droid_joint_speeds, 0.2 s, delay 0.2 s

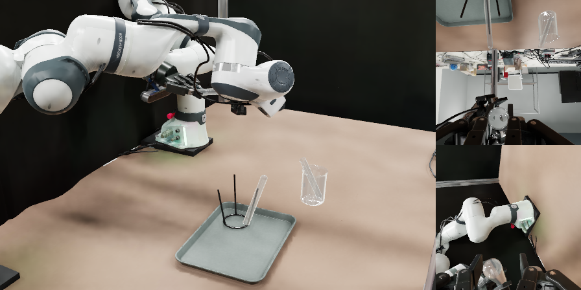R joints 29 42 22 -68 56 100 -10, 365 151 381, -67 65 -37, 18 -33 -92, 51. L joints -21 -50 -58 -158 49 142 70, 260 154 366, 95 -4 -31, 4 100 1, 21. Camera 954 -1038 767, -43 82 -38, 88 47 0

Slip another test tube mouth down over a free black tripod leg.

[-0.02, 0.02, 0.04, 0.01, -0.03, 0.00, 0.00, 1.00, 0.00, 0.00, 0.00, 0.00, 0.01, 0.00, 0.00, 1.00]
